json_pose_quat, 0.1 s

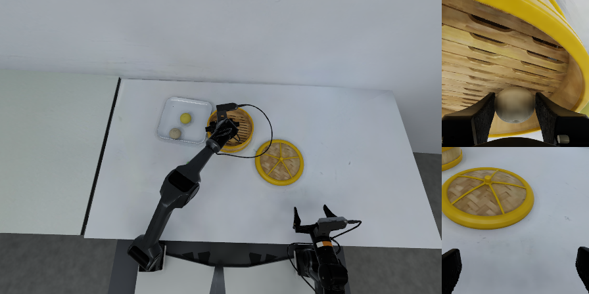R 166 -286 103, 89 3 -46, 9 -99 11, 100. L 532 56 46, 51 15 -85, -23 97 3, 49. Camera 55 38 947, 38 1 -92, 3 -100 0
{"right": {"position": [0.166, -0.286, 0.103], "rotation": [0.022, 0.850, 0.067, 0.521], "gripper": 0.100}, "left": {"position": [0.532, 0.056, 0.046], "rotation": [0.269, -0.109, 0.956, 0.046], "gripper": 0.049}}

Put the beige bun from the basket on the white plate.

{"left": {"position": [0.533, 0.057, 0.045], "rotation": [0.266, -0.108, 0.957, 0.046], "gripper": 0.044}}
